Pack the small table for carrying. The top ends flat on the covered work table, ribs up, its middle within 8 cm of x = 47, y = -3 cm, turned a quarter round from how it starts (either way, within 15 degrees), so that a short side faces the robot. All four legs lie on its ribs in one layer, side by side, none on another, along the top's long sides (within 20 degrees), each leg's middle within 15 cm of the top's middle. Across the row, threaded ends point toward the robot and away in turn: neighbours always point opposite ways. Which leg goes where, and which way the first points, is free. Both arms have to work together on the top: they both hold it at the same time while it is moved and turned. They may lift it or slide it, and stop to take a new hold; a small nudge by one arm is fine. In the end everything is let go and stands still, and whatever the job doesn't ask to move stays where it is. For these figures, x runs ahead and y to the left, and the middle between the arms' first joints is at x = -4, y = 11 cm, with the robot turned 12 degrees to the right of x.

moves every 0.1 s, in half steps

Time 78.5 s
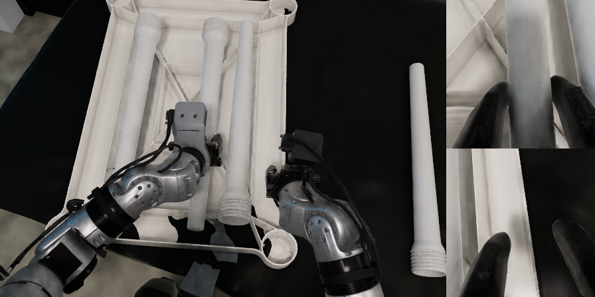C566 R525666316505579561600499493037e539628247 L494669333519571568598482491032e446639274

L501504497
L501504497
L501504497
L499504498
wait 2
L499502498498500501514
L499502498498500501511
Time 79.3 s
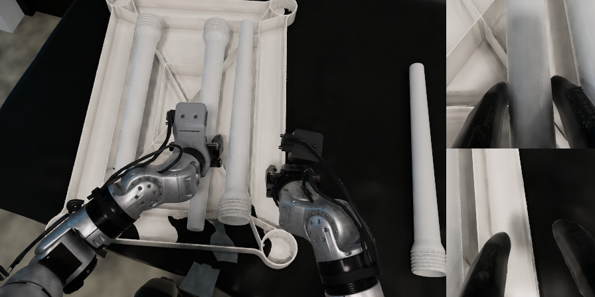C566 R525666316505579561600499493037e539628247 L494669333520571568598482490038e446639274

L500502500498498501509
L499496503
L499496503
hold
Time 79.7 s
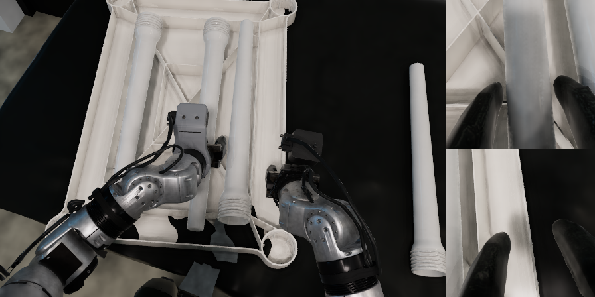C566 R525666316505579561600499493037e539628247 L494669333520571567598482490042e446639274

L494468502506498500500
L489438505513498499500
L478406505519498499500
L467392505521498498500
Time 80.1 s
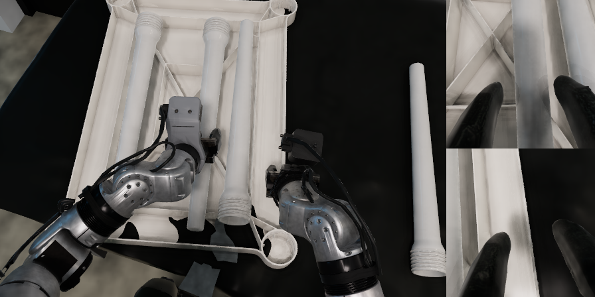C566 R525666316505579561600499493037e539628247 L491660333518568572598484491042e443638275

L448422504520498500500
L432458502518498501500
L428482499515498505500
L431484501514500503494
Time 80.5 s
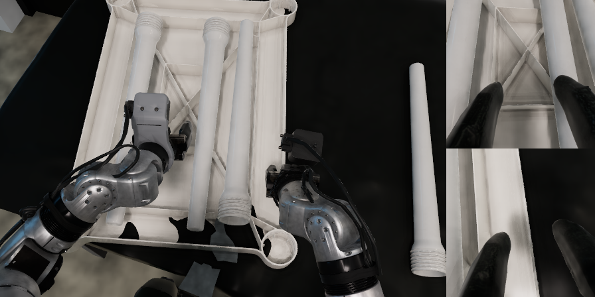C566 R525666316505579561600499493037e539628247 L478654333514562577599488492041e434636272

L429484501512500504494
L428486504512498504500
L428484504510498504500
L424482504507498506500
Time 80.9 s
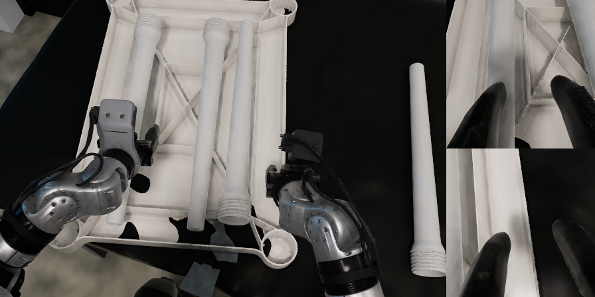C566 R525666316505579561600499493037e539628247 L465655332511561579599493492037e424634267

L424480505507498506500
L427486502500500504500
L423492502496500506500
L425494501494500507500
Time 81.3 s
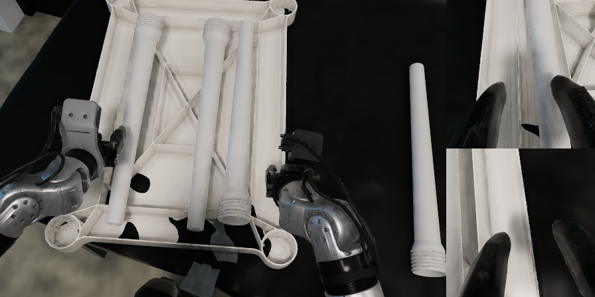C566 R525666316505579561600499493037e539628247 L451655331508563577600498491037e415628262

L432510502490498508500
L445518503490498506500
L454524504490498506500
L458520504492498506500
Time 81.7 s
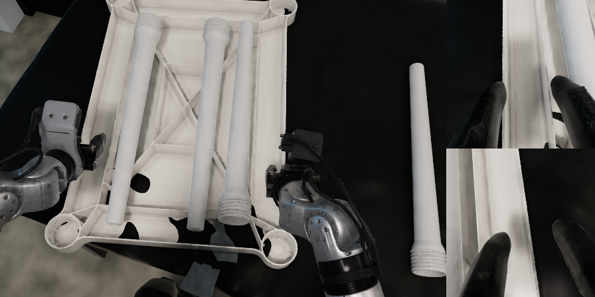C566 R525666316505579561600499493037e539628247 L443660330506570571600500491037e412624260

L463514505494498507500
L467512505496498506500
L474508504498498505500
L476506506498498505500
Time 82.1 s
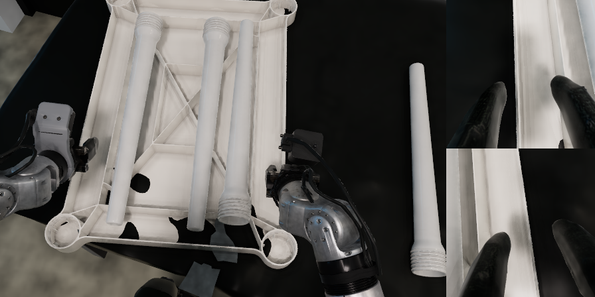C566 R525666316505579561600499493037e539628247 L439663329505573568600501492037e411623259

L478506505498498505500
L478508505498498505500
L478506505498498505500
L481502506
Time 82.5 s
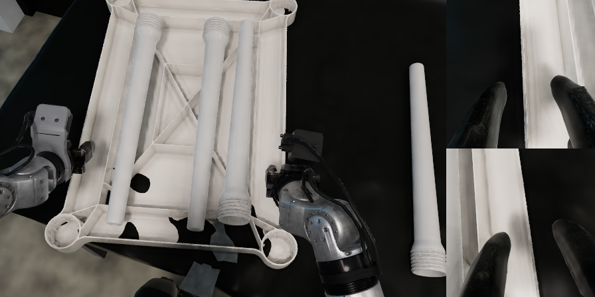C566 R525666316505579561600499493037e539628247 L437666329504575566600502492037e411623260

L485498506
L490494506
L490492506
L490492506
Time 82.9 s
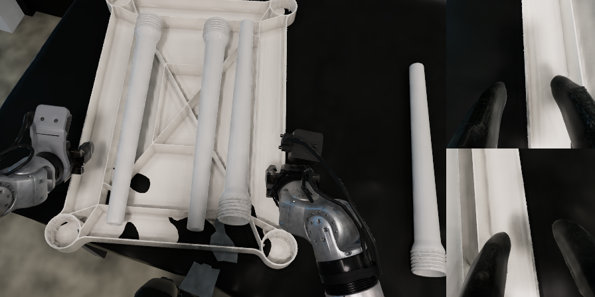C566 R525666316505579561600499493037e539628247 L436666329503575566600502492037e411623260

L490492506
L492492506
L495494504
L497496503
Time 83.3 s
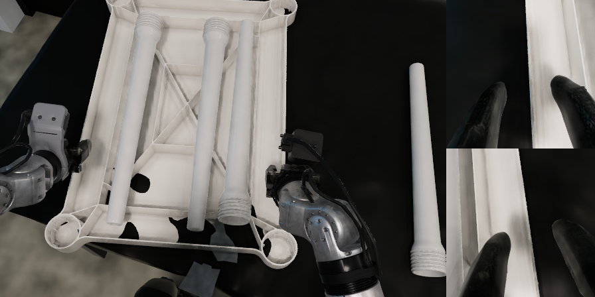C566 R525666316505579561600499493037e539628247 L435665330502575566600503493037e411622260

hold
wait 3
R499518498 L502518499
R499532498 L502532499
R499538498 L504540498
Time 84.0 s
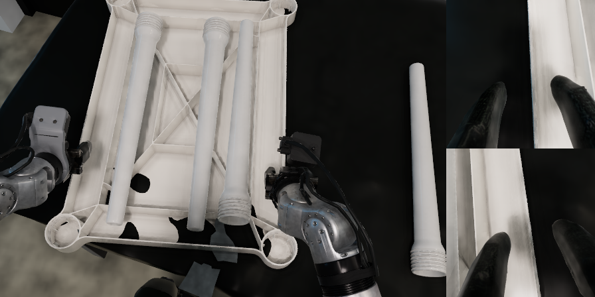C566 R525669316505579561600500493037e539629246 L435668330502574567600504493037e412624259

R499528498 L504528500
R499524498 L504522500
R501524497 L506522498
R501524497 L506522498
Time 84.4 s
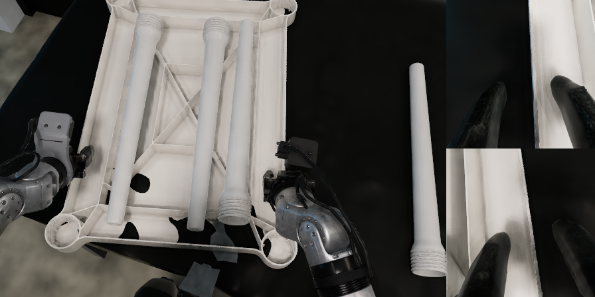C566 R525672316505579561600499493037e538630246 L435672330501574567600504493037e412625259

R501522497 L506520500
R500518496 L504516500
R501518497 L506516498
R501518497 L506516498
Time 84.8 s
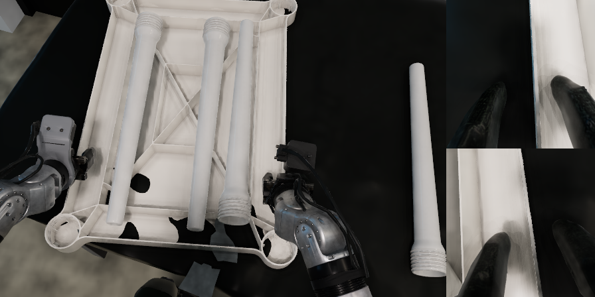C566 R525675316505579561600499493037e538630245 L435675330501574567600504493037e413627259

R501516497 L506514498
R500510496 L506510500
R498508496 L506506500
R500506496 L508504499
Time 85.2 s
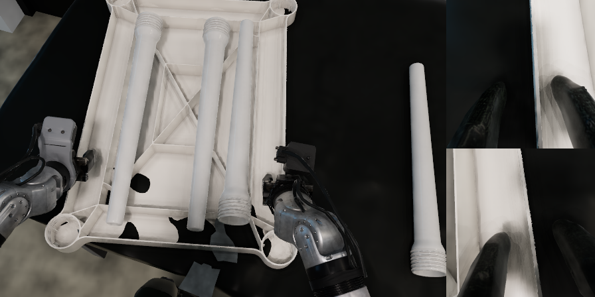C566 R525676316505579561600499493037e537631245 L435676330501574567600504493037e413627259

R501504497498500501464 L507502497499502498463
R501504497498500501464 L507502497499502498463
R500504496498502501479 L507502497499502498478
hold
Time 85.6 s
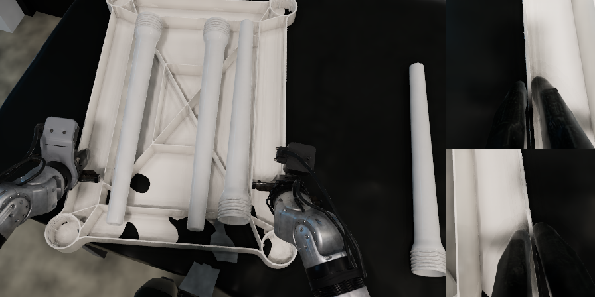C566 R525676316505579561600500493003e537631245 L436676330504574567600502491003e414627259

hold
hold
hold
hold
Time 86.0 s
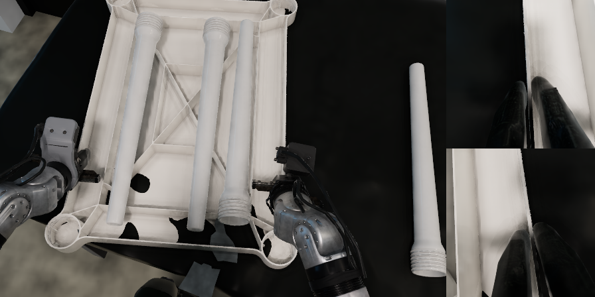C566 R525676316505579561600500492003e537631245 L436676330504574567600502492003e413627259

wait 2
R502488499 L500488500
R502474499 L502474499
R513468499 L512468504
R522464502 L523464508502502499497
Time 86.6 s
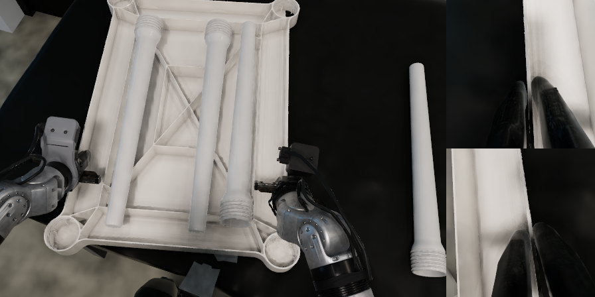C566 R526675314505581559600500492003e539630245 L438674328503576564600503491003e414627259

R540470503504502500499 L541470515504504500497
R554474504506504500499 L556474520506504500497
R567480505506506500499 L569478525506506500497
R573480504508508499499 L575480525506506500497
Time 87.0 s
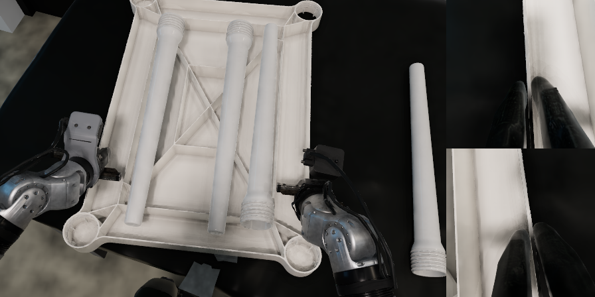C566 R536673312507582557599499489003e543628242 L448673329505577563599503488003e417629264

R552482506509506501499 L552482522508504499497
R553482508509504501499 L554484521508504499497
R564482508509506501498 L566482524508504499497
R556482509508504499498 L557482522508504499497
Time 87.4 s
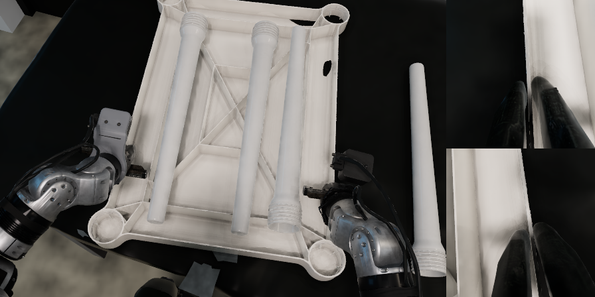C566 R546674310509582557599499485003e547626240 L459673330508577563599503484003e424633268

R554482510508504499499 L555482523508504499497
R562482509508504499499 L565482525508504499497
R556480509508504499499 L558480524507504497497
R556480509508504499499 L558480524507504497497
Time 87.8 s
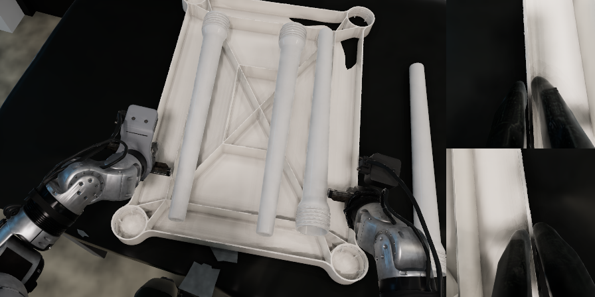C566 R555674309511582557598500482003e550623239 L469673332509577563598503481003e431635272

R560480510508504499499 L562480524508504499497
R556480509508504499499 L558480524508504499497
R550480510508504499499 L550480522508504499497
R546480511508502499499 L546480522507504497497
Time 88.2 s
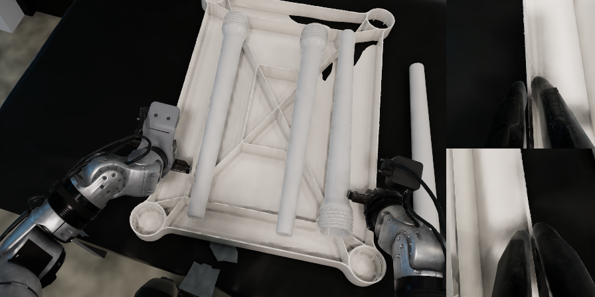C566 R563674308512582556598500479003e551621239 L477674333511577562598504479004e437636275

R543480510507502497499 L545480520507502497497
R539482510507502497499 L539482521507502497497
R535484511507502497499 L534484519507502497497
R529484512507500497499 L529484518507502497497
